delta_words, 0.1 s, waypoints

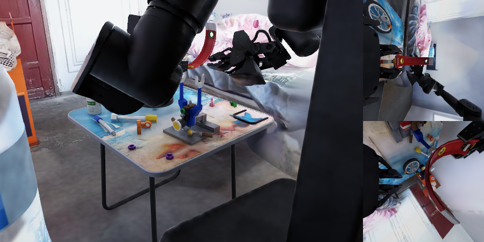R 105 260 1088, -83 22 51, 18 -77 62, 17. L -9 227 926, 71 11 70, 70 -1 -71, 41. Camera 461, 0 40 92, 100 0 0

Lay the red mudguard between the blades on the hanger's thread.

R right 0 tipaway 0 open 1 L down 16 near 13 tipaway 2 tipright 1 close 41
